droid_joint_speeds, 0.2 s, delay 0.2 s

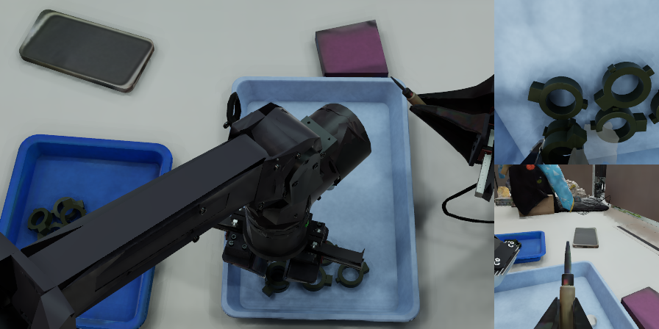R joints -4 125 62 64 -76 -1, 459 -174 120, 33 95 -1, 95 -33 -3, 10. L joints -45 134 116 -72 -1 -28, 318 -24 30, -5 2 -100, -29 -96 -1, 26. Camera 12 -18 860, 46 3 -89, 0 -100 -3

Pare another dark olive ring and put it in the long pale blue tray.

[0.00, 0.00, 0.00, 0.00, 0.00, 0.00, 1.00, 0.00, 0.00, 0.00, 0.00, 0.00, 0.00, 0.56]
